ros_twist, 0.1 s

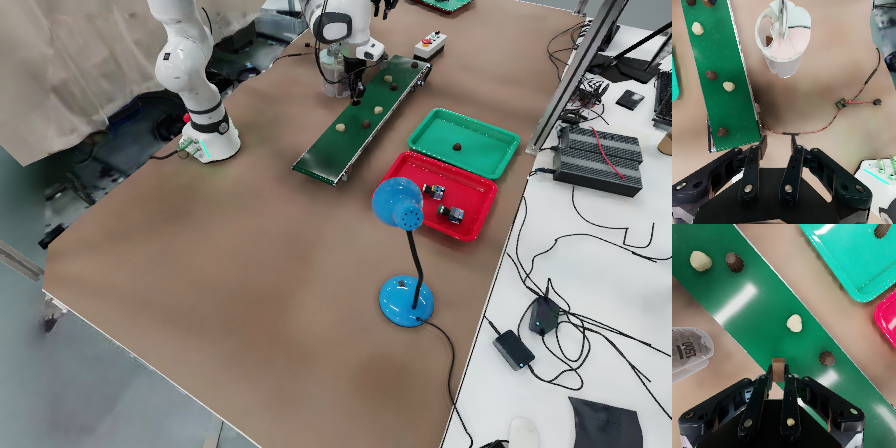R 369 -186 114, 1 2 -100, 74 -67 0, 21. L 266 229 216, -5 -17 -98, -96 27 0, 42. Camera 851 -1154 861, -30 50 -81, 87 49 -2

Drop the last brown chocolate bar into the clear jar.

right_twist: {linear: {x: -0.154, y: 0.211, z: 0.122}, angular: {x: 0.70, y: -0.04, z: 1.12}}
right_gripper: {position: 0.000}
left_twist: {linear: {x: 0.000, y: 0.000, z: 0.000}, angular: {x: 0.00, y: 0.00, z: 0.00}}
left_gripper: {position: 0.042}
